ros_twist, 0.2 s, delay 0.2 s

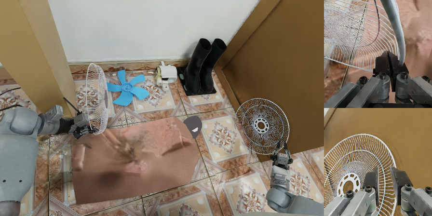R 317 -649 320, 87 -49 8, -42 -63 65, 17. L 450 271 204, 13 -72 -68, -94 -30 14, 2. Camera 150 201 998, 45 -28 -85, -13 -96 25

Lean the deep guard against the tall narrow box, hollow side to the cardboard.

right_twist: {linear: {x: 0.000, y: 0.000, z: 0.000}, angular: {x: 0.00, y: 0.00, z: 0.00}}
right_gripper: {position: 0.018}
left_twist: {linear: {x: 0.029, y: 0.055, z: -0.032}, angular: {x: -0.31, y: 0.27, z: 0.21}}
left_gripper: {position: 0.000}
